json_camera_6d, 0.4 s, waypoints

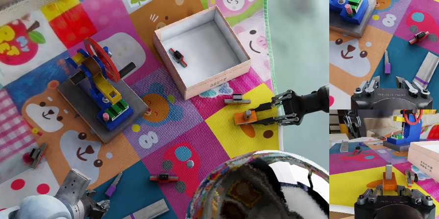R 236 20 1191, -93 25 28, -13 -92 37, 30. L -150 209 1067, 21 4 98, 85 48 -20, 36. Camera 1113, 0 -39 -92
{"right": {"position": [0.236, 0.020, 1.191], "rotation": [-0.348, -0.312, -0.884, -0.131, -0.918, 0.375], "gripper": 0.030}, "left": {"position": [-0.150, 0.209, 1.067], "rotation": [0.482, -0.874, -0.065, 0.851, 0.485, -0.204], "gripper": 0.036}}

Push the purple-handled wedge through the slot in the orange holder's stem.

{"right": {"position": [0.236, 0.020, 1.191], "rotation": [-0.348, -0.312, -0.884, -0.130, -0.918, 0.375], "gripper": 0.000}, "left": {"position": [-0.135, 0.202, 1.110], "rotation": [0.484, -0.873, -0.061, 0.849, 0.485, -0.210], "gripper": 0.037}}
